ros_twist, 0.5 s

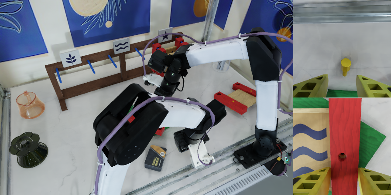R 338 -55 64, 20 16 -97, 62 -78 0, 33. L 120 -53 37, 25 -13 -96, 7 99 -12, 34. Camera -200 257 693, 65 -29 -70, -41 -91 0

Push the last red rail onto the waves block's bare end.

right_twist: {linear: {x: 0.000, y: 0.000, z: -0.001}, angular: {x: 0.00, y: 0.00, z: 0.00}}
right_gripper: {position: 0.000}
left_twist: {linear: {x: -0.001, y: -0.001, z: -0.011}, angular: {x: 0.00, y: 0.00, z: 0.00}}
left_gripper: {position: 0.033}
